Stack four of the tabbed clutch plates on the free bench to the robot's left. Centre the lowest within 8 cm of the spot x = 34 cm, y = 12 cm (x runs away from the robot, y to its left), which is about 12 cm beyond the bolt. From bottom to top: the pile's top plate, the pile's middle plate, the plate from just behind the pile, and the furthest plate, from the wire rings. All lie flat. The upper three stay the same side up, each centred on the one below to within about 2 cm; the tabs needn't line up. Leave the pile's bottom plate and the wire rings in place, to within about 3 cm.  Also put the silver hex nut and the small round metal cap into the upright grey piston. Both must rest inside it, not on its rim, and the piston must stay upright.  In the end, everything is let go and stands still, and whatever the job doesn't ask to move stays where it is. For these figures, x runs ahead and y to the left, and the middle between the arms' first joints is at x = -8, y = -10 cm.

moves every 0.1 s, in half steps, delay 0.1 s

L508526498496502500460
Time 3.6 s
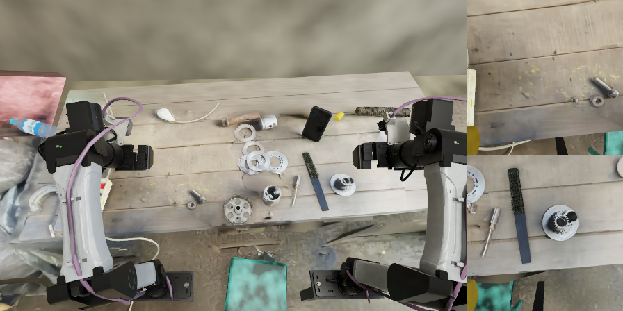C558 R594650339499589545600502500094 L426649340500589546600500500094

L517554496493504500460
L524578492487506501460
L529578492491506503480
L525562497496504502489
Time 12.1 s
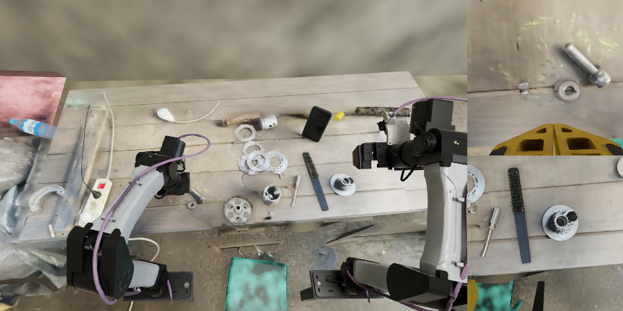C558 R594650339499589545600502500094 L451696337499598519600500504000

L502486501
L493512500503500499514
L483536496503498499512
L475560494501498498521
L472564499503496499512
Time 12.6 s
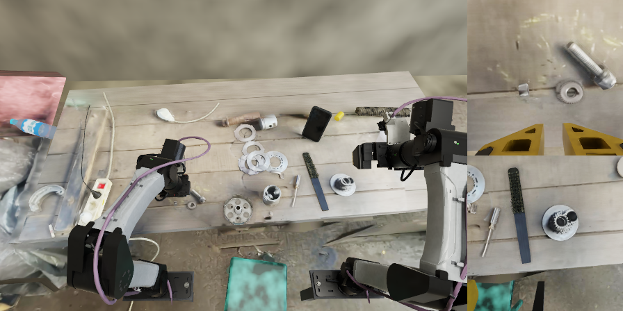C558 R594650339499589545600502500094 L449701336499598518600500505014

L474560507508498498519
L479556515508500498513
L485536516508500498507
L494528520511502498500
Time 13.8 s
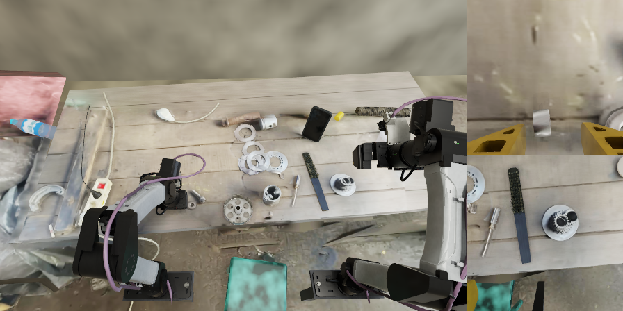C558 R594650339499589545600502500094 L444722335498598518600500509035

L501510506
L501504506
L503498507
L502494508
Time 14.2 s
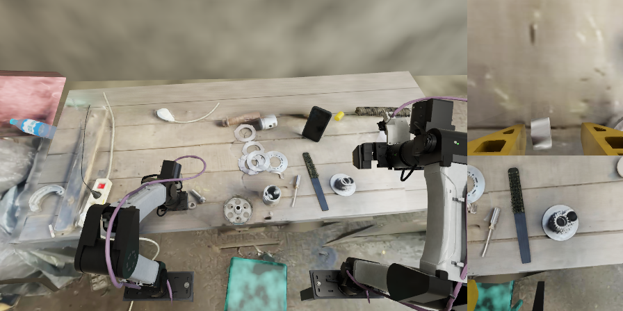C558 R594650339499589545600502500094 L444724335498598519600500509035

L501494506
L501494503
L501494503
L501494503
L501494503
L501494503
L501494503
L501494503
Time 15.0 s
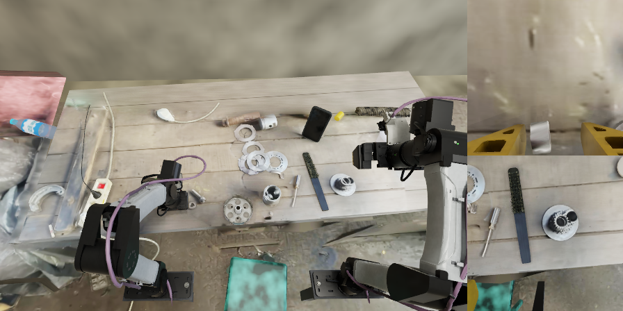C558 R594650339499589545600502500094 L444724335498598519600500509035

L501494503
L501494503
L501494503
L501496503501500498494
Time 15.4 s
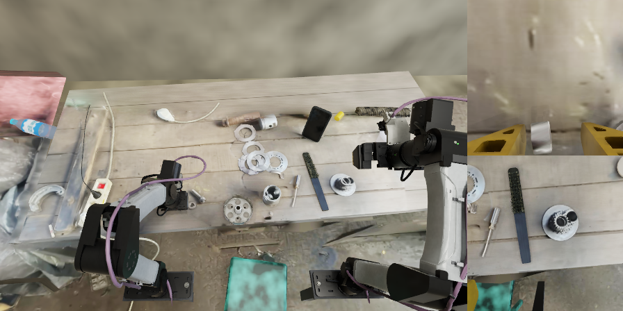C558 R594650339499589545600502500094 L444724335498598519600501508035

L500498504501498498494
L500498504503498499467
L500498504503500499470
L501498503500500500488
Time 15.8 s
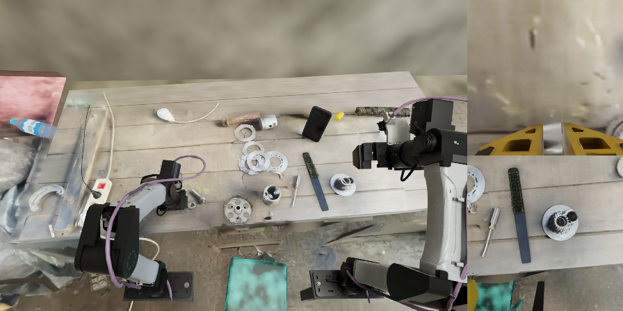C558 R594650339499589545600502500094 L444724335498598519600500508010

L501498503500500500491
L501498503500500500491
L501498503502500501491
L501472503
L501446503
L502402504
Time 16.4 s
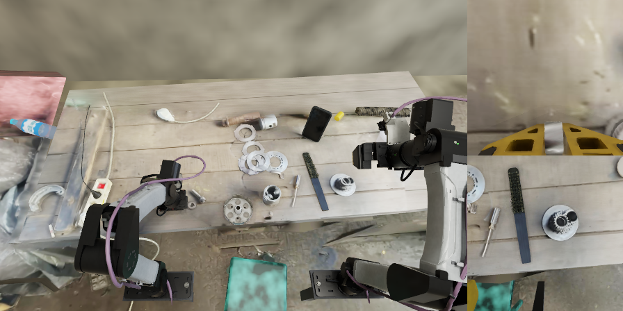C558 R594650339499589545600502500094 L444723335498598519600500508009

L502370504503504499491
L505354496500506500491
L509356482493510500491
L533396471487510501491
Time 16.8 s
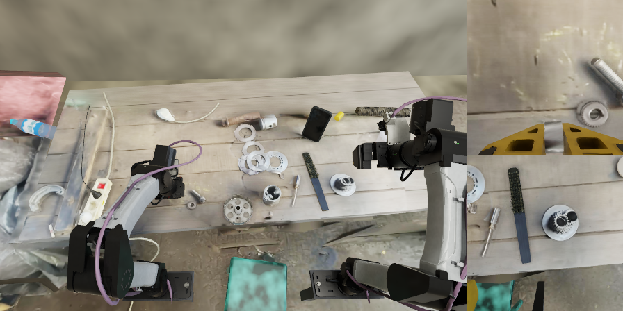C558 R594650339499589545600502500094 L444702340499597526600499506009

L557432467487510501491
L577460466486508503491
L552476474489502502491
L551486488492496502491
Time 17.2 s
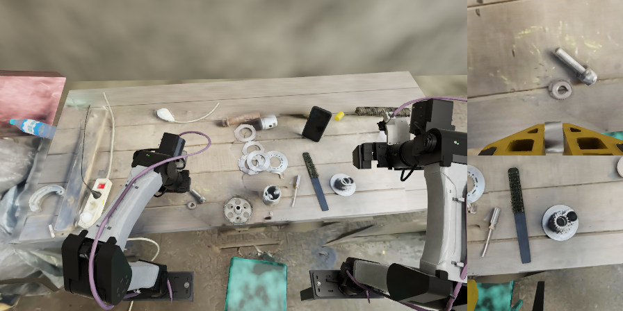C558 R594650339499589545600502500094 L452691338502597523600499498009

L557498496493494503491
L577502499495496504491
L565500502
L562498504501494503491
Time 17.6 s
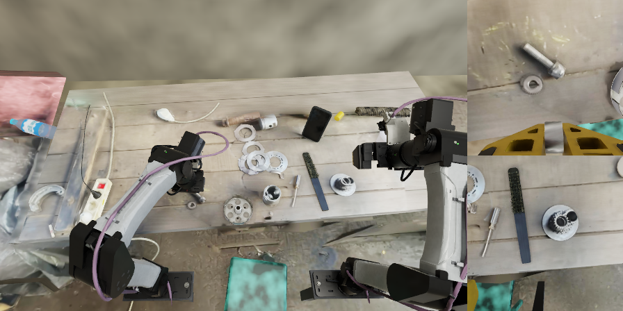C558 R594650339499589545600502500094 L465689337503598519600498494009

L565496506502494504491
L577496509502496504491
L565498506
L561498506502494504491
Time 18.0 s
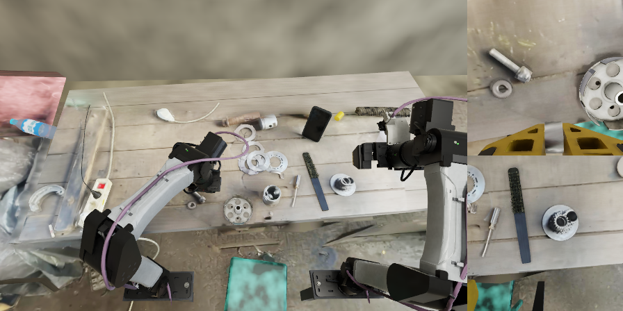C558 R594650339499589545600502500094 L477689337503598519600498491009

L565498506502494504491
L577498509502496504491
L565500506
L562502504502496504491
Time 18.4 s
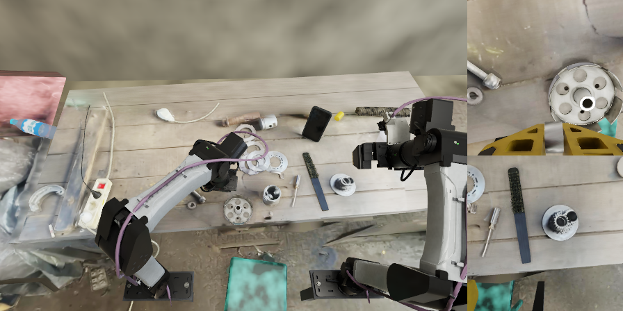C558 R594650339499589545600502500094 L489689338504598520599498489009

L564500503501496506491
L579498506501498506491
L564502503
L559504500501498506491
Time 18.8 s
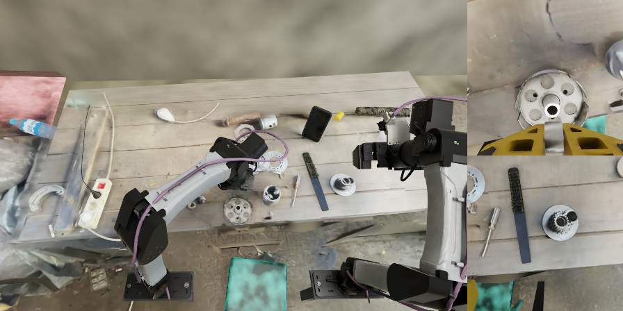C558 R594650339499589545600502500094 L502689339505598520599498487009

L559504500500498507491
L578502505501500506491
L563506502
L559512497500498507491
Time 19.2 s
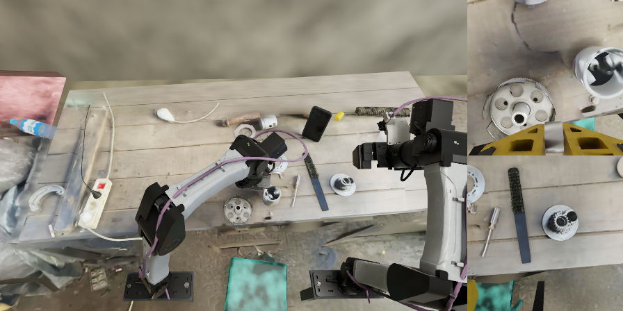C558 R594650339499589545600502500094 L512688339506598520599497485009

L556512498499498509491
L564512501500498507491
L559516497500500507491
L530516493499498509491
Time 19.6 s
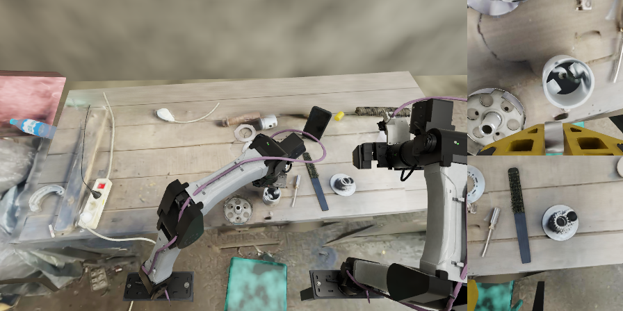C558 R594650339499589545600502500094 L524689340507598520598497483009

L512524496499496509491
L501532498502496508491
L503536499502496508491
L504542500502498508491
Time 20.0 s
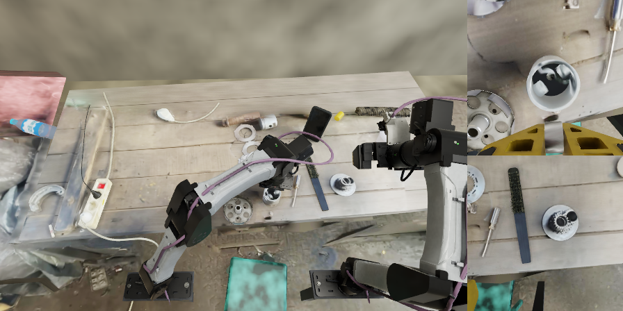C558 R594650339499589545600502500094 L528691340506598519598497482009

L507540500501498506491
L507540500501498506491
L507540500501498506491
L507540500501498506491
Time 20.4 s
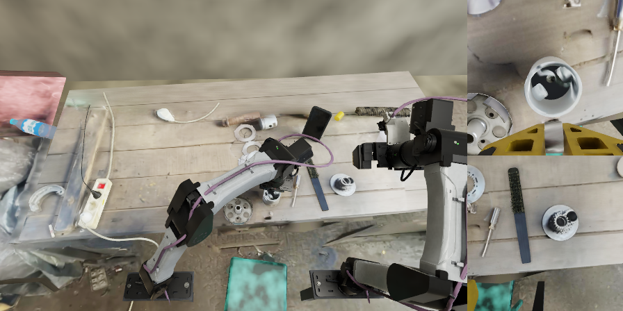C558 R594650339499589545600502500094 L529694340506598519598498482009

L508538498501500506491
L506534499500498507491
L504528498500498507491
L502524497501498506491
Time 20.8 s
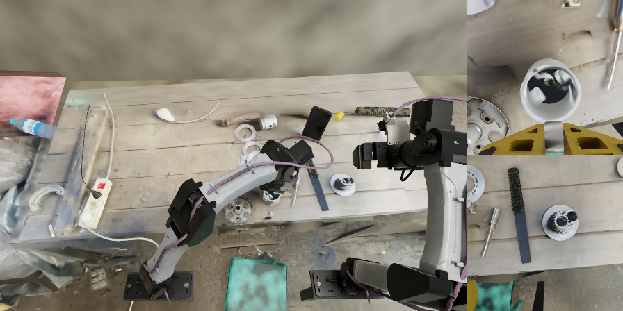C558 R594650339499589545600502500094 L530696340506598519598498482009

L502518497501498506491
L502518497501498506491
L499516497501498506491
L501516498501498506491
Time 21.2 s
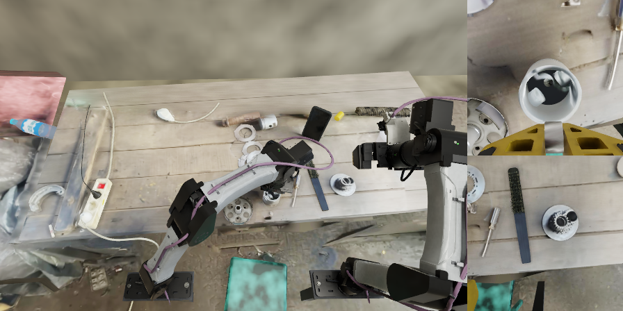C558 R594650339499589545600502500094 L530697340506598519598498481009

L499516497501498506491
L501516498501498506491
L499516497501498506491
L501516498501498506491
L501516498501498506491
L499516497501498506491
L499516497501498506491
L501536498501498506491
L504552498501498506491
L504562498501498506491
L506548499
L507544500
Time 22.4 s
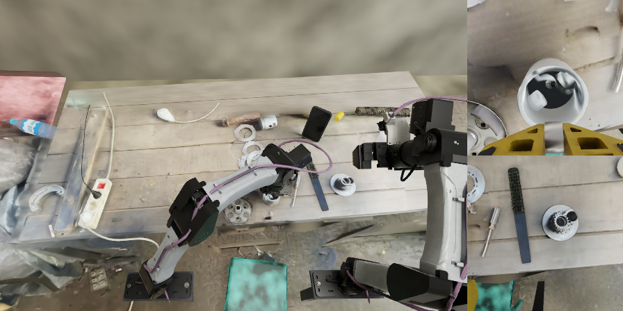C558 R594650339499589545600502500094 L529701340505598518598499481009

L507542500
L506544499
L503542499501498506491
L503540499501498506491
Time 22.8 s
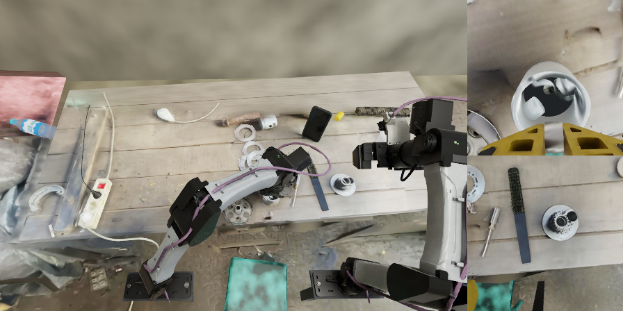C558 R594650339499589545600502500094 L530704340506598519598498481009

L502540497501498506491
L502542497501498506491
L500538496501498506491
L499532497501498506491
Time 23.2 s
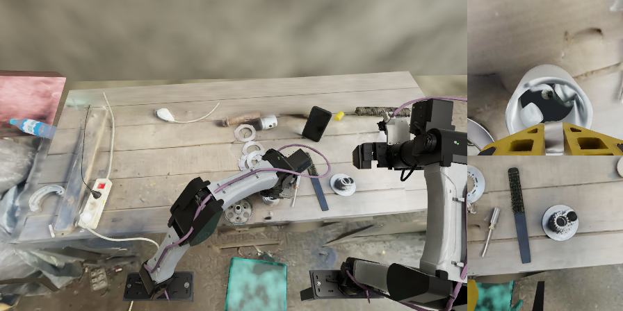C558 R594650339499589545600502500094 L530707340506598519598498481009

L499526497501498506491
L499524497501498506491
L498524496500498507491
L498524496500498507491
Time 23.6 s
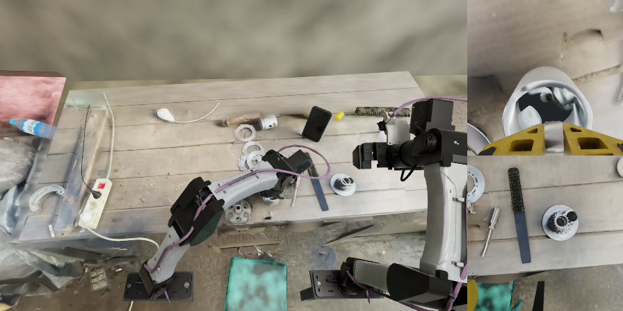C558 R594650339499589545600502500094 L531708340506598520598497481009

L498524496500498507491
L498522496500498507491
L498522496500498507491
L498520496500498507491
L498520496500498507491
L498520496500498507491
L498520496501498506491
L498518496501498506491
L498518496501498506491
L496518495500498507491
L496520495500498507491
L496520495500498507491
L496524495500498507491
L498530496500498507491
L496532495500498507491
L496532495500498507491
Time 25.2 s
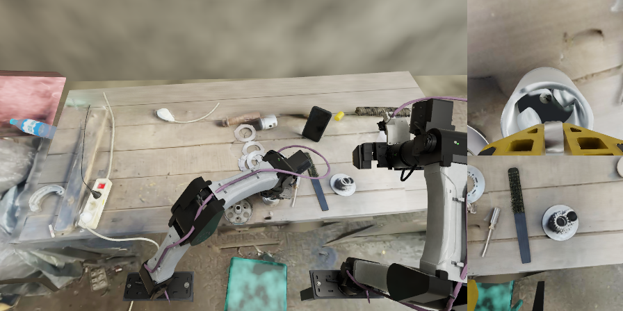C558 R594650339499589545600502500094 L531709340506598519598497481009

L496530495500498507491
L498528496501498506491
L496526495500498507514
L496526495500498507508
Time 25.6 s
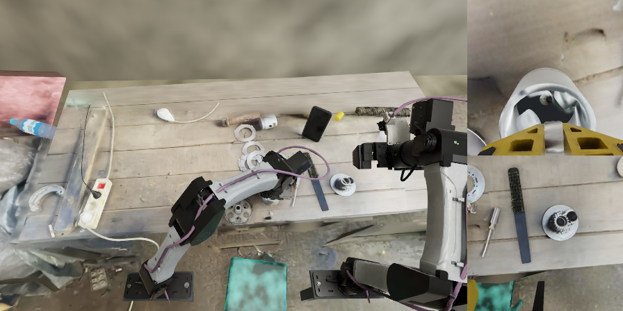C558 R594650339499589545600502500094 L531710340506598519598497481010

L496524495500498507506
L496524495500498507500
L496522495500498507500
L496524495500498507500
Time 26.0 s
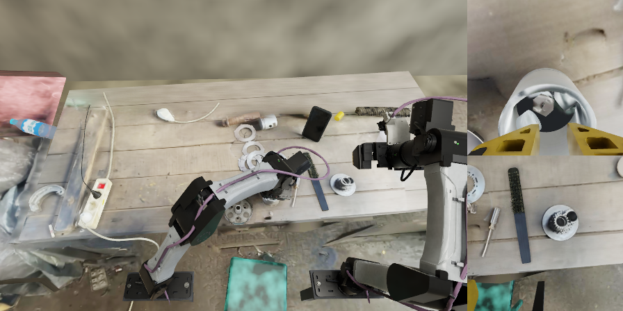C558 R594650339499589545600502500094 L531710340506598519598497481017

L496522495500498507500
L496498495500498507500
L497474493500498507500
L497436493501496506518
L498406492503496507518
L490404456503492507511
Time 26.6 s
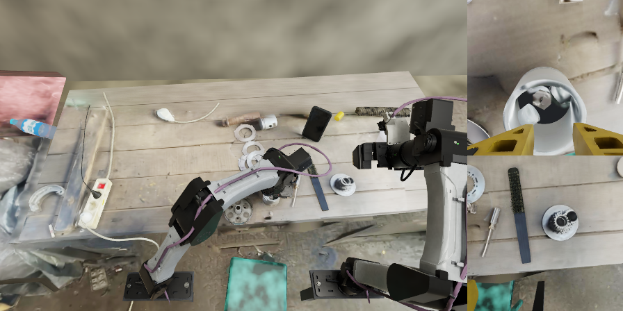C558 R594650339499589545600502500094 L531706341506598520598497481025

L482412422501490510500
L475460396500490512500
L476482394502488508500
L475502410504486505500
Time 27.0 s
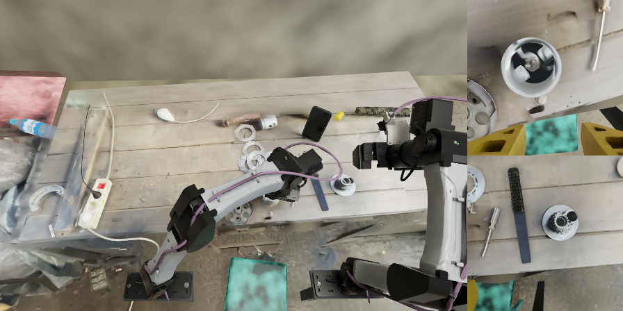C558 R594650339499589545600502500094 L533694333506598520598498482035

L483534446508484503500
L492552476510484499500
L498558492509486497500
L507542500510488495500
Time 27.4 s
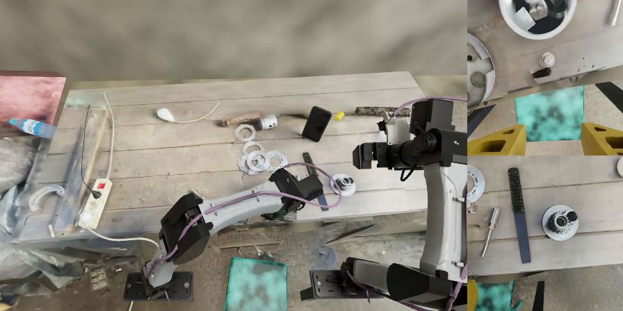C558 R594650339499589545600502500094 L529700319500598518599503485035

L510528506512490493500
L512522508512494493500
L505524503509496497500
L502522504508496498500
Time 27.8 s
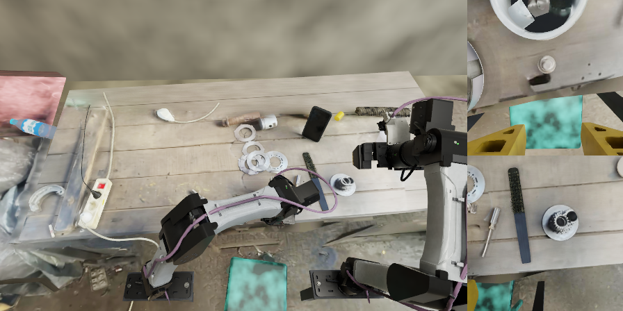C558 R594650339499589545600502500094 L529707319501598520599501489035

L502518504508496498500
L502518504507496500500
L499520502506496502500
L499520502506496502500
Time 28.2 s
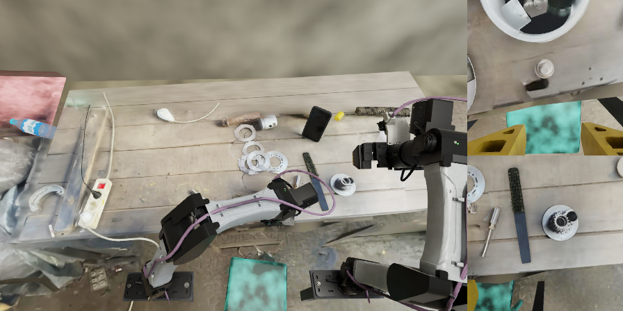C558 R594650339499589545600502500094 L530709319503598521599499489035

L497522501505496503500
L496518500505496503500
L496514500505496503500
L494514498504496505500
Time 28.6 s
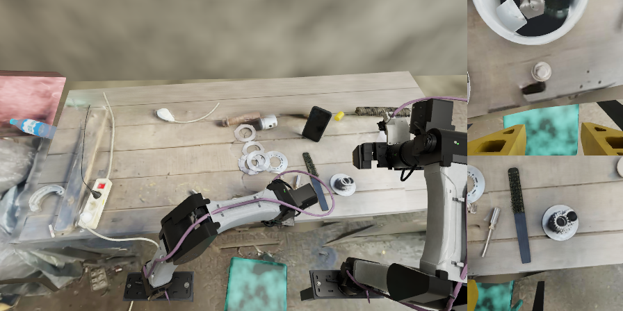C558 R594650339499589545600502500094 L530711320504598522599498489035

L494512498504496505500
L494510498504496505500
L494510498504496505500
L494510498504498505500
L494510498504498505500
L494510498504498505500
L494510498504498505500
L494510498504498505500
L492510497503498507500
L494510498504498505500
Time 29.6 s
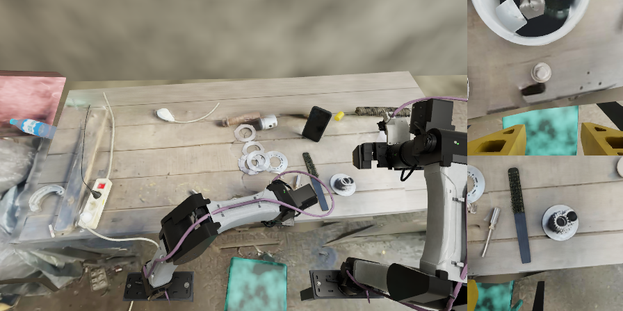C558 R594650339499589545600502500094 L530711320504597522599498490035

L494508498
L494508498
L496506500
L498504499
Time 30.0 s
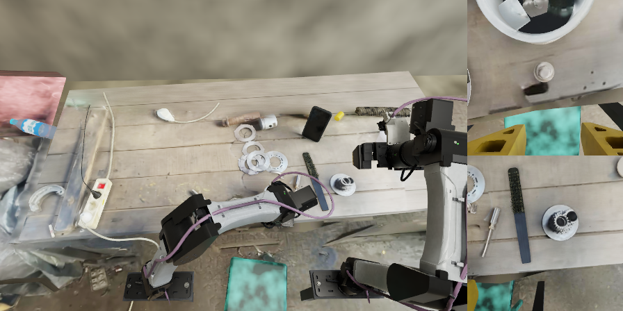C558 R594650339499589545600502500094 L529712319503597523599499490035

L498504499
L499524513
L500538526
L500548533
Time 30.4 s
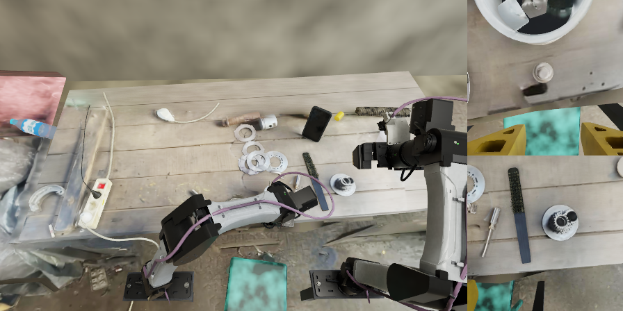C558 R594650339499589545600502500094 L530712319503597524600499490035

L498550532
L497542531
L499528523
L500524514
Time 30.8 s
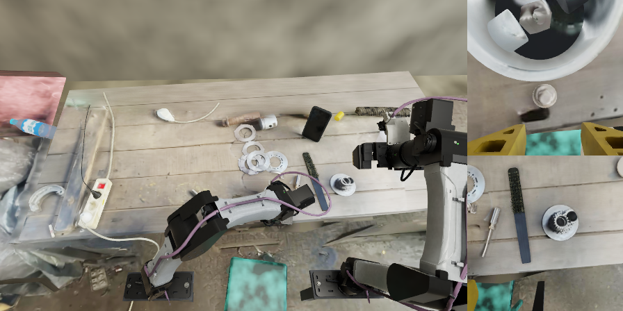C558 R594650339499589545600502500094 L530718323502597524600500491035

L499526509
L497528505
L495532504
L495532504
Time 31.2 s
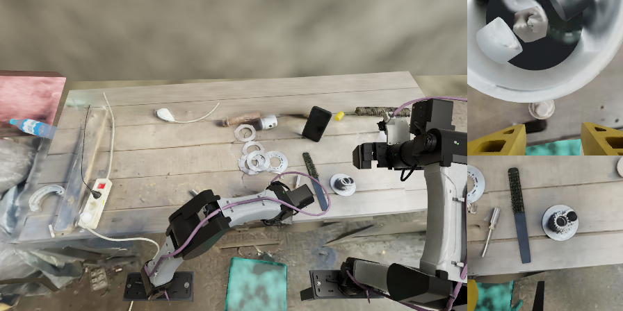C558 R594650339499589545600502500094 L530720324503597524600499491035

L497530505
L497524505
L497518505
L495512504
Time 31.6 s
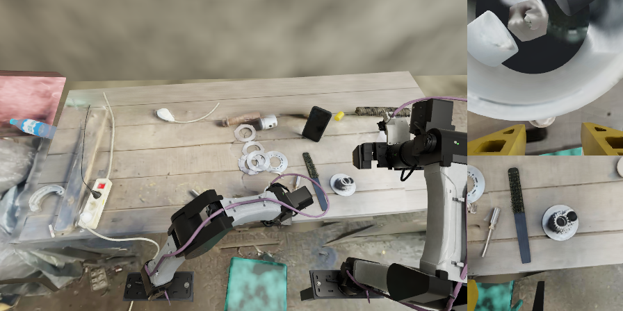C558 R594650339499589545600502500094 L530723324503597524600499491035

L493512503
L493512503
L493512503
L493510503
L493512503
L493512503
L493510503
L493512503
L493512503
L493512503
L490512508
L487512513
L484512518
